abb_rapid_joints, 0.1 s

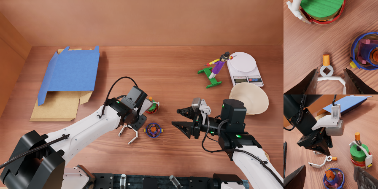R joints 1 63 24 -4 -66 -19, 236 -98 181, 31 91 -28, 86 -39 -33, 61. L joints -36 91 54 -37 4 4, 257 58 77, 18 -20 -96, -64 -77 4, 34. Camera 49 6 752, 44 5 -90, 3 -100 -4
T_ROB_R: MoveAbsJ [0.6,63.3,24.4,-3.7,-65.7,-19.1], vmax, fine, tool0;
T_ROB_R: g_MoveTo 61.2;
T_ROB_L: MoveAbsJ [-35.6,91.3,53.6,-36.7,3.7,4.1], vmax, fine, tool0;
T_ROB_L: g_MoveTo 33.8;

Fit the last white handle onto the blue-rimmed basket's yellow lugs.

T_ROB_R: MoveAbsJ [-0.1,62.3,24.4,-3.7,-67.2,-18.0], vmax, fine, tool0;
T_ROB_R: g_MoveTo 61.9;
T_ROB_L: MoveAbsJ [-35.9,92.8,52.2,-34.5,0.9,0.9], vmax, fine, tool0;
T_ROB_L: g_MoveTo 33.5;
